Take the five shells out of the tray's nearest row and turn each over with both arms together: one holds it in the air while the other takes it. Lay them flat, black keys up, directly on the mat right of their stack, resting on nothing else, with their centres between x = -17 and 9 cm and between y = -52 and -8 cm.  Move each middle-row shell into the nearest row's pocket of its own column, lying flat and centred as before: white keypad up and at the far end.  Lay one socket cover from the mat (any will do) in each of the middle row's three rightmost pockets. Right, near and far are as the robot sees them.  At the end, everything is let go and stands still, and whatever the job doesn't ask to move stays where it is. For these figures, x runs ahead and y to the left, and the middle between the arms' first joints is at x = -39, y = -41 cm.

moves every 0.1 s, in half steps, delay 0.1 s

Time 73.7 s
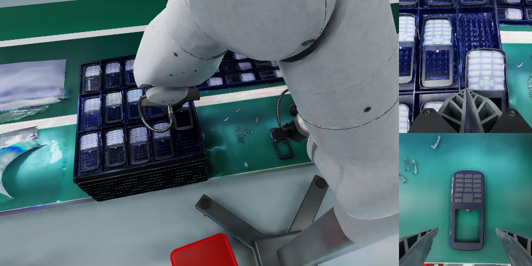C557 R568679360496597526599500516065e637587375 L481643362493591541599500516001e514522300

L509506461483496496499
L510508451476494496499
L509510453482496498499
L509512461490498498499
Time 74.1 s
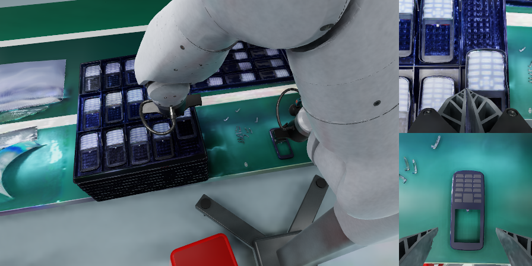C557 R568679360496597526599500516065e637587375 L483645353495596528598500519001e517520301

L508518469
L505520479
L505522489
L503522495
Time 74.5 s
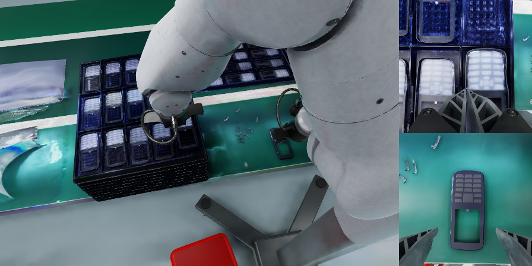C557 R568679360496597526599500516065e637587375 L483648349495596526598500520001e516521301

L502516499
L502510500
L500504500500502500514
L500502500500502500508
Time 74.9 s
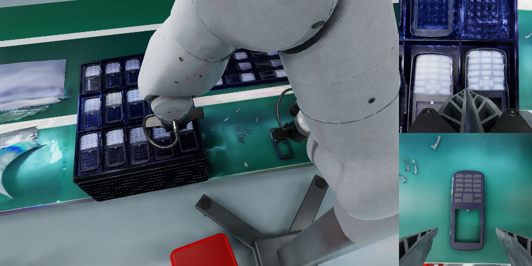C557 R568679360496597526599500516065e637587375 L484651348495597526598499520004e515522302

hold
hold
L500496502
L500492502
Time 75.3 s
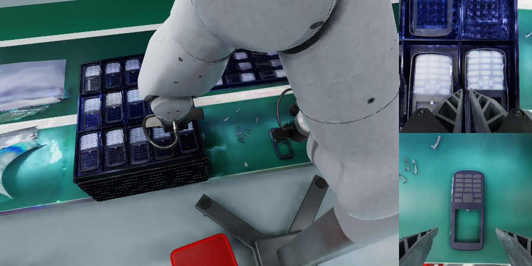C557 R568679360496597526599500516065e637587375 L484651348496597526598499519008e515522302

L498482500
L498472500
L498474501
L500480502
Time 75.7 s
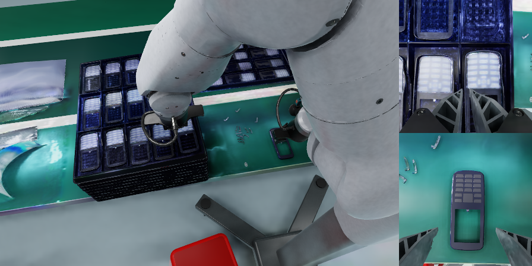C557 R568679360496597526599500516065e637587375 L484647348496597526598499519008e517520301

L500490500
L500496500
hold
hold
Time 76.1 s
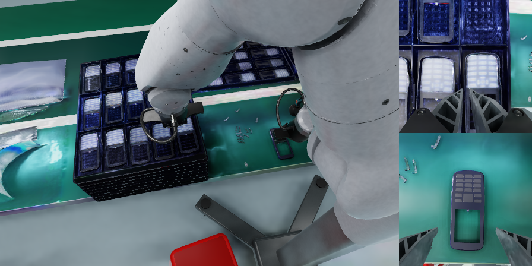C557 R568679360496597526599500516065e637588375 L483645349495597526598499519008e518519300

R493500496497498503500e506504501
R474498490493496513500e512512501
R445494481486492523500e520524501
R422486473481490535500e527536498
R406472471477490546500e538546497
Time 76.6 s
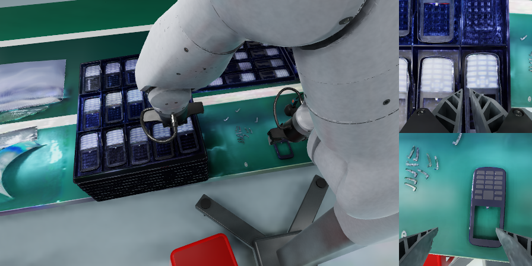C557 R560678357483597519597513521065e640591375 L484645349496597526598499519008e518519300

R400458472473490551500e545554492
R400440478472492557500e550560487
R408424488471492561500e556564483
R423412504472494563500e561566476
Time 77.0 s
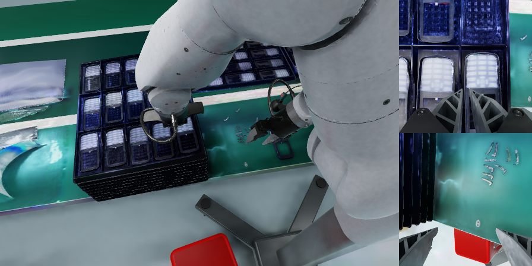C557 R538666351445583498581554523065e649601373 L484645349496597526598499519008e518519300

R443404521472498563500e563564470
R469400534475500562500e566560466
R493402546480504559500e565554462
R517412549481504553500e563548460
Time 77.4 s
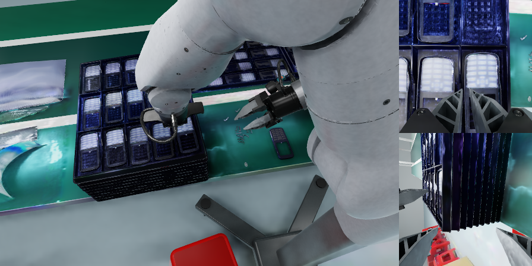C557 R526641356411541483540591512065e662614366 L484645349496597526598499519008e518519300

R533424549484504548500e559542459
R544438550488504540500e553534459
R547450542490504533500e546526464
R547462536491504527500e537520468
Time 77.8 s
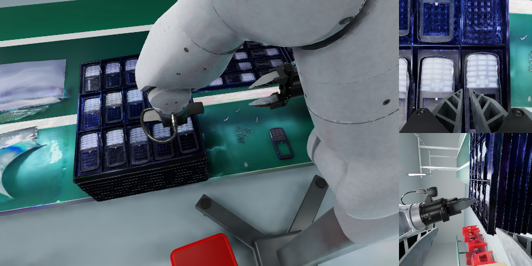C557 R534625365402510481509600503065e672621359 L484645349496597526598499519008e518519300

R537476525493502519500e528514476
R523490516496502509500e516508485
R509496506e506504493
hold
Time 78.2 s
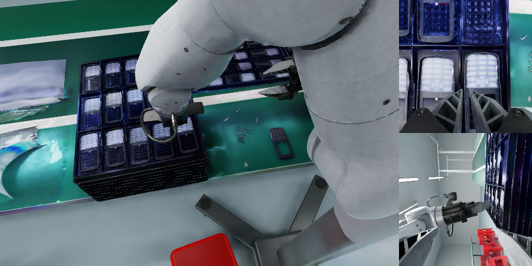C557 R539622368402501482501600500065e677623355 L484645349496597526598499519008e518519300

hold
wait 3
L495500497
L489502493
L485502492
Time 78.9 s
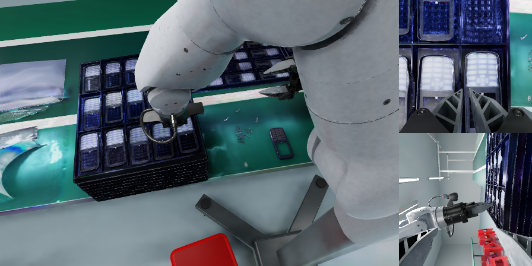C557 R539622368402500482500600500065e677624355 L483645348496597525598499519008e518519300

L487500495500502502500
L488500497
L488500497
L487502495
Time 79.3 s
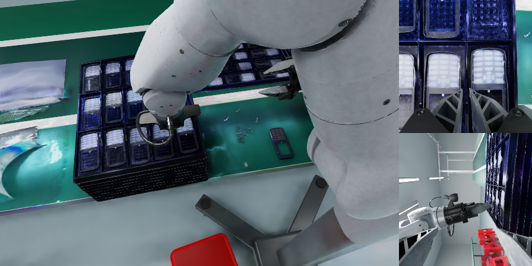C557 R539622368402500482500600500065e677624355 L481645347495597525598500519008e518519300

L488502497
L494500501
hold
hold
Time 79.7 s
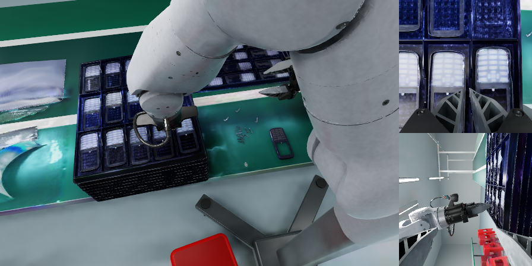C557 R539622368402500482500600500065e677624355 L480646346495597525598500519008e517520299

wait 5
L500508500
L500516502
L500522500500502500500
L500522500
L500518500
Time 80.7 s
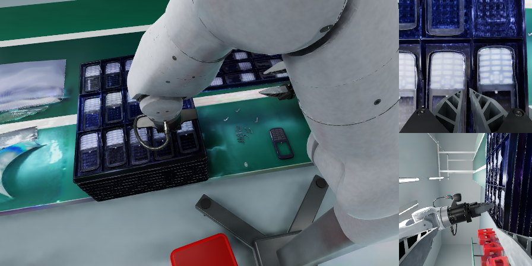C557 R539622368402500482500600500065e677624355 L480649346496597526598500518008e515521300

L500514502
L500510500
L500506500
L500504500500500500492
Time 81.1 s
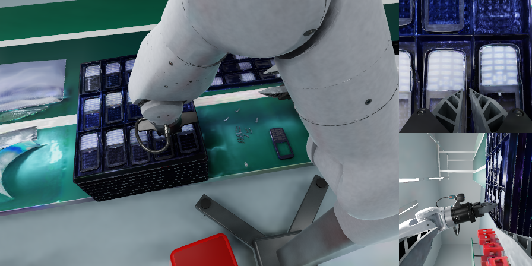C557 R539622368402500482500600500065e677624355 L480651346496597526598500518008e513523301

L500502500500500500492
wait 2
L500498498
L500492498
L500480500
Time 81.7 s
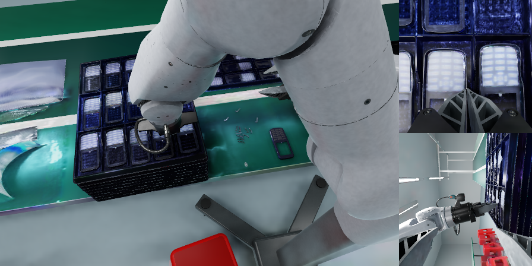C557 R539622368402500482500600500065e677624355 L480651346496597526598500518001e514522301

L500472500
L500474500
L502480500
L502488500
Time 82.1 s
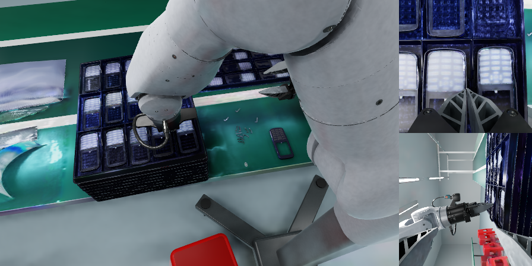C557 R539622368402500482500600500065e677624355 L480647346496597526598500517001e516521300

L500494500
L502498499
hold
L509492504
L519484509
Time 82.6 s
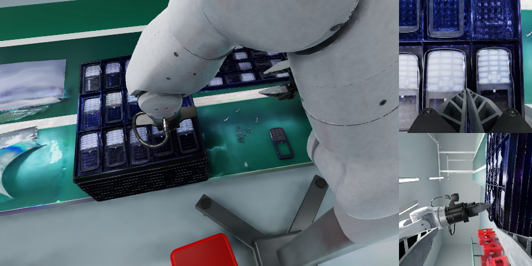C557 R539622368402500482500600500065e677624355 L480646346496597525598500518001e517520299

L533474516505502487499
L542468521509504473499
L534468523510504467499
L530472520510504465499
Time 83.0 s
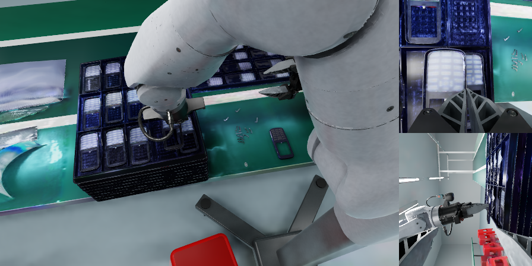C557 R539622368402500482500600500065e677624355 L489640350513595529597482514001e516520296

L528474519510502465499
L528476519510502465499
L530476520508500465499
L531478518508500465499
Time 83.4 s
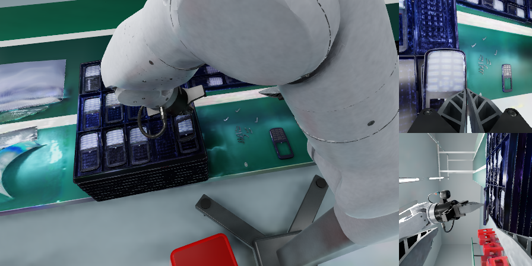C557 R539622368402500482500600500065e677624355 L495635353535587534591459511001e511523294

L532478520508498465499
L533480518507498463499
L534480521507496463499
L535482519507496465499
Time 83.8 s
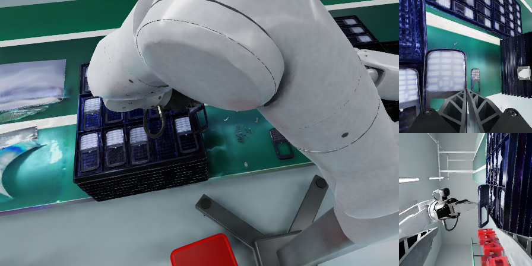C557 R539622368402500482500600500065e677624355 L504630357559570540574433509001e504530292

L535480519507494465499
L534480521507492463499
L535482519509492463499
L535484519508490465499
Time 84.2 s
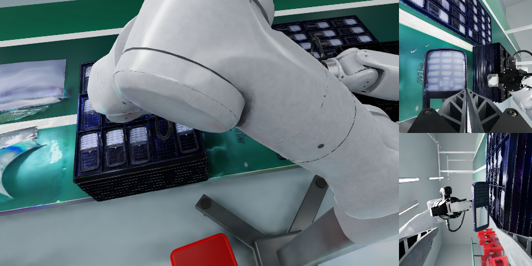C557 R539622368402500482500600500065e677624355 L511625361573550547553415508001e498537291

L535482519507490465499
L539482518507490463499
L539484518509488463499
L539484516509488463499
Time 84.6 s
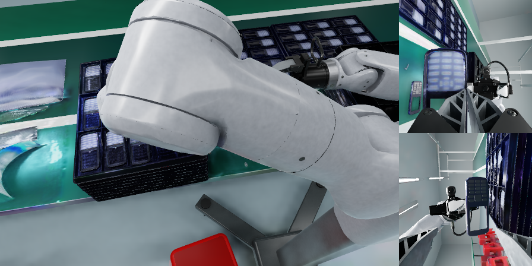C557 R539622368402500482500600500065e677624355 L518621365579527556529404506001e493544289

L539484516508488465499e477546474
L539484518508488465499e478550472
L538480520509490471499
L537484517507492479499
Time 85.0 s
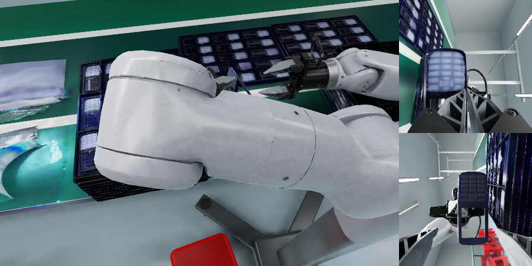C557 R539622368402500482500600500065e677624355 L526618369577505563505400501001e489552285

L526490510503496488499
L523494508
L522494511
L517494508
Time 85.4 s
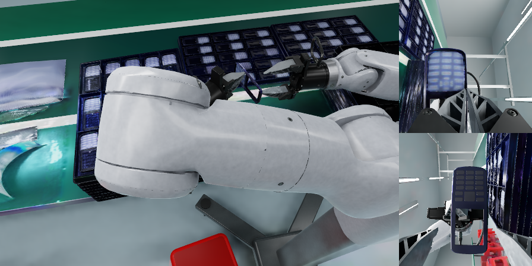C557 R539622368402500482500600500065e677624355 L530617371576501565501400501001e488554285

L513496505
L515498508
L511496505
L509498504
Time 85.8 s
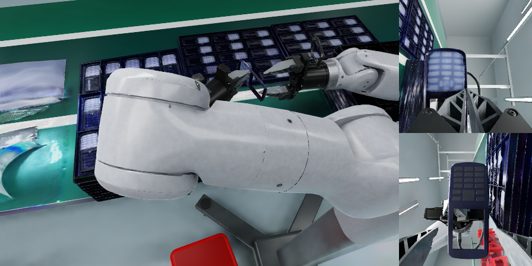C557 R539622368402500482500600500065e677624355 L533617372576501565501400500001e488555285

L511498505
L511498505
L511498505
L513498505
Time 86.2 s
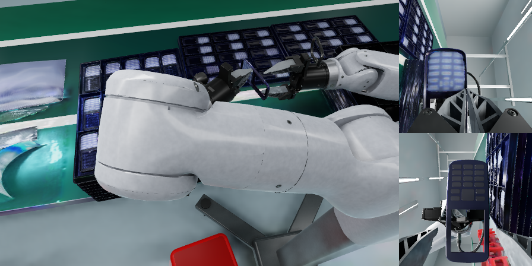C557 R539622368402500482500600500065e677624355 L535616373576501565501400500001e488555285

L511498505
L506500501
hold
hold
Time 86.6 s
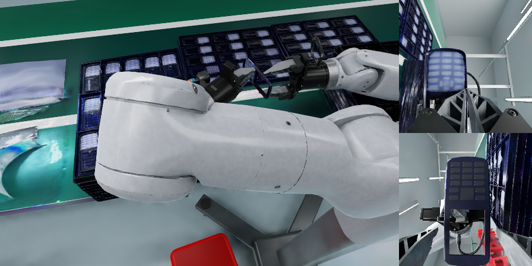C557 R539622368402500482500600500065e677624355 L536616374576500565500400500001e488555285

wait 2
R498500500
R498500500500500500470
R498502500500500500470
R500502500500500500484
R500500500500500502486
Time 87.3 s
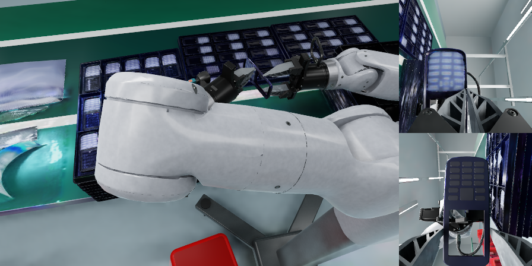C557 R539622368402500482500600500051e677624355 L536616374576500565500400500001e488555285

R500500500500500502486
R500500500500500500486
hold
L500500500500500500514
L500500500500500500508
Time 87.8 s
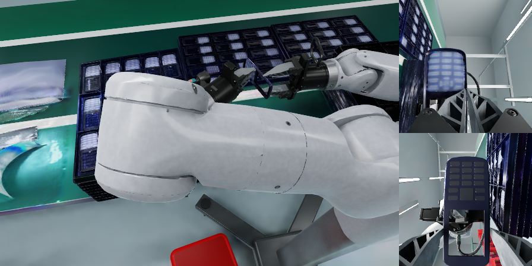C557 R539622368402500482500600500051e677624355 L536616374576500565500400500004e488556285

L491502502
L483506502
L464512506498498508500
L449518508496494516500
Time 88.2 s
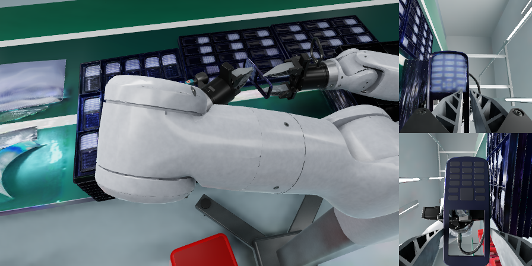C557 R539622368402500482500600500051e677624355 L534617374576501565501400501008e488555285

L447520508491492527500
L451520507488490534500
L453516507487490538500
L455516506485492537500
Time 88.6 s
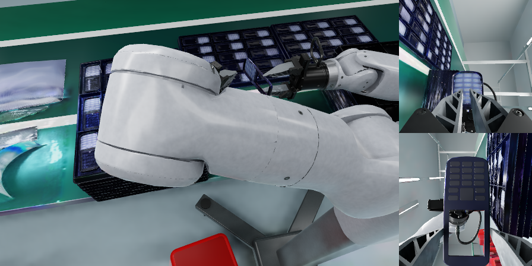C557 R539622368402500482500600500051e677624355 L523623376569524569523403510008e492547286

L455512506483494535500
L453512505483496535500
L455512506483498535500
L455514506483498535500
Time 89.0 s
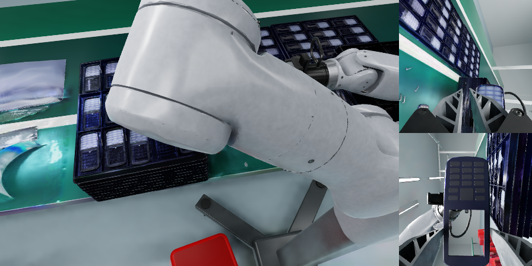C557 R539622368402500482500600500051e677624355 L514626376558546567543413522008e497537289

L453514507481500535500
L453514507481502535500
L453512507483504535500
L453512507481506535500
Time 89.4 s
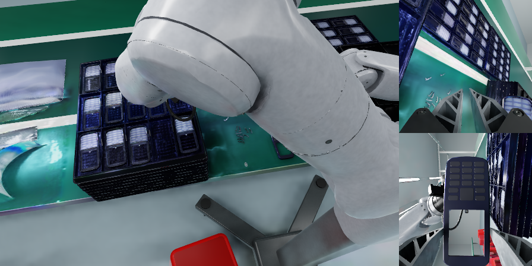C557 R539622368402500482500600500051e677624355 L505630377544567559563430533008e503530294

L453514507481510535500
L453514507484512533500
L455514506484512533500
L455514506484514533500
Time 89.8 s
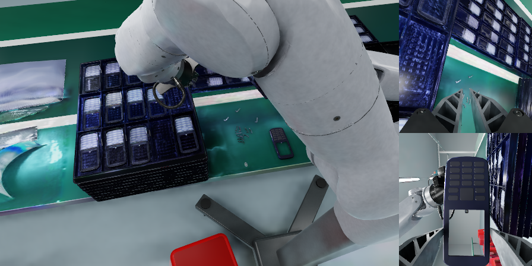C557 R539622368402500482500600500051e677624355 L495634378527585545582455535008e509527302

L457514506484516533500
L457514508486516534500
L459514509486518534500
L459514509486518534500
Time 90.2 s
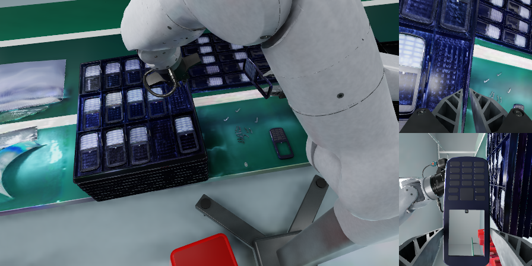C557 R539622368402500482500600500051e677624355 L487637379513593534592477530008e513526309

L459516509489516528500
L461516507492514525500
L476510505496508516500
L482508506499504506500
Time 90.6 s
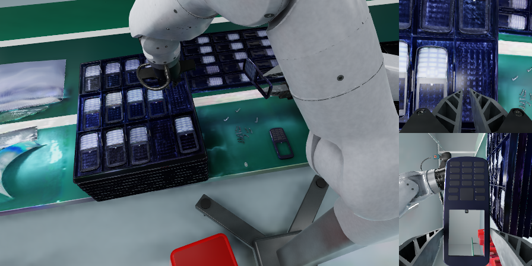C557 R539622368402500482500600500051e677624355 L479641379497597526598497521008e515527317

L478510505499502504500
L485506504
L486506505
L486506505
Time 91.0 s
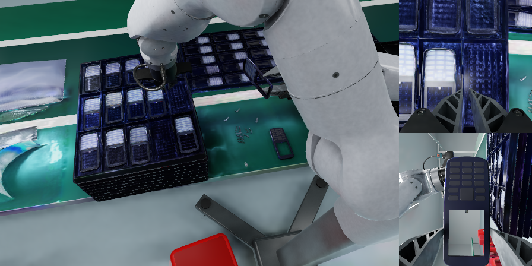C557 R539622368402500482500600500051e677624355 L476643380496597525598499520008e515528318

L491506504
L493504504
L491506504
L491506504
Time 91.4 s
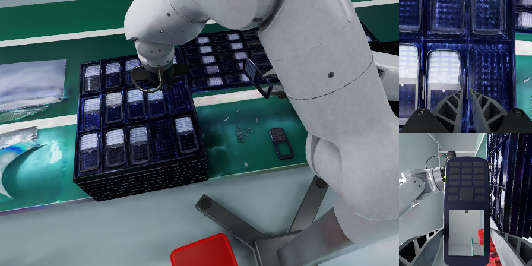C557 R539622368402500482500600500051e677624355 L474644380496597525598499520008e513530319

L495506505
L495508505
L495506503
L497502503
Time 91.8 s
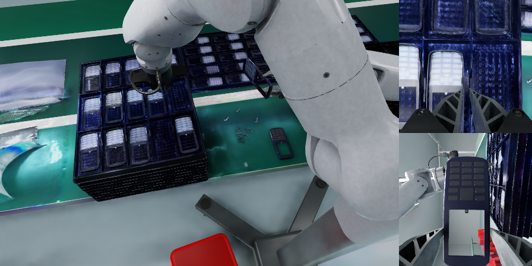C557 R539622368402500482500600500051e677624355 L473646380496597525598499520008e512531320

L499498504
L499498504
L499498504
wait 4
R493504496500500498490e495498503
R479514483502498490490e488492514
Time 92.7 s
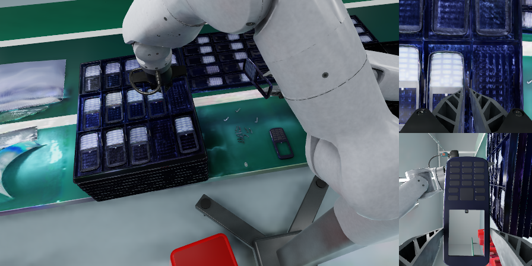C557 R539622368402500482500600500051e676623356 L473646381496597526598499520008e512531320

R466528463505496481490e477480527
R456542444508494469490e466468539
R457564430512492458490e456456547
R471584425516492450490e449444551
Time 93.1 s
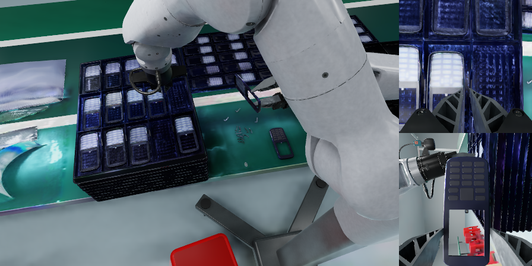C557 R532631360404520481520598503051e671619361 L473646381496597526598499520008e512531320

R497608427520494441490e446432553
R533626440525496432490e443420550
R571634462528498427490e442412544
R609634493533502424490e444408536
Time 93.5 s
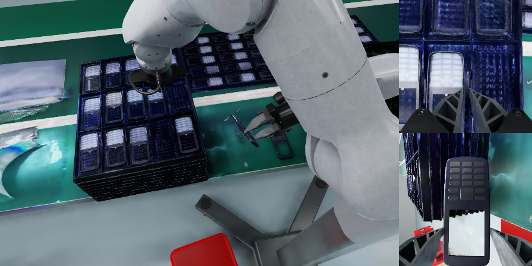C557 R536657348425564486562577516051e661605371 L473646381496597526598499520008e512531320

R639618521537508425490e448406529
R656592544538512429490e452410519
R657562556534512434490e458418511
R644536561530512445490e466430504
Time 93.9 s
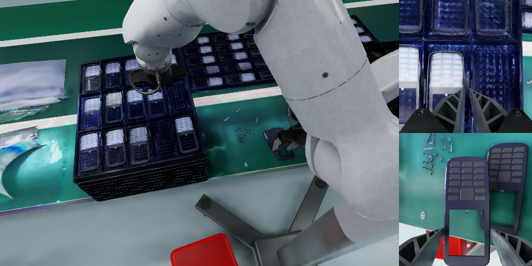C557 R566680353470595510594527521051e651588376 L473646381496597526598499520008e512531320

R611514553526512461490e475448500
R568504535516508477490e485468501
R522500511506500491490e494486501
R503498505
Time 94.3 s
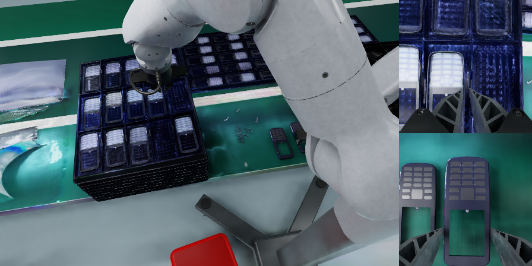C557 R586684362496597525599500516051e647579376 L473646381496597526598499520008e512531320

hold
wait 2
R498506500 L498506500
R498514500 L498514500
R500520498e512536501 L498520500
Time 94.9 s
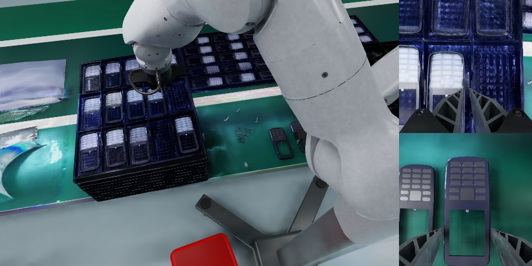C557 R586685362496596526599500517051e647580376 L473647381495597526598499520008e512532321

R500522498e516542500 L500522498500500502500
R499520494 L500518498
R499516496 L505516497
R499510498 L503512497
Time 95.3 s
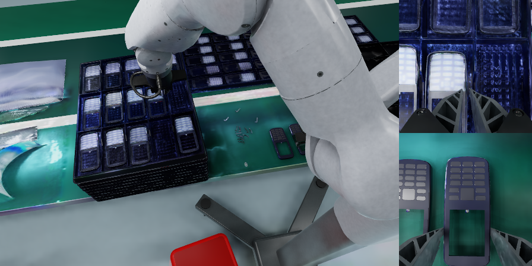C557 R586688362496596526599500517051e648584376 L472650381494596526598501519008e511533322

R500508498 L500508498
R498506500498500501516e511518498 L500506498500498498492
R499504498498500500516e513518499 L500502498500500500492
R500502498498502500511
